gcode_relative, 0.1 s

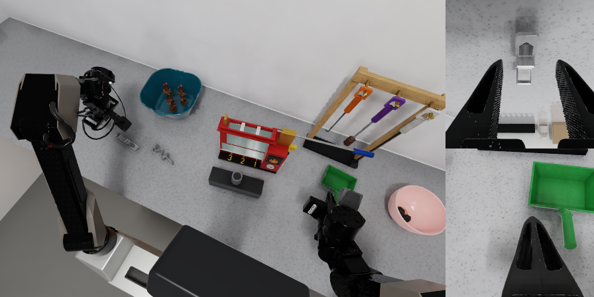R 378 -216 124, 86 1 -50, 1 -100 -1, 0. L 333 594 64, 2 46 -89, -100 4 -1, 42. Camera 128 4 727, 38 18 -91, 42 -91 0

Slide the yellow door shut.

T1 G91 G1 X5.1 Y9.4 Z6.2 A0.8 B-1.4 C2.5 S0.0
T2 G91 G1 X0.0 Y0.0 Z0.0 A0.0 B0.0 C0.0 S41.8
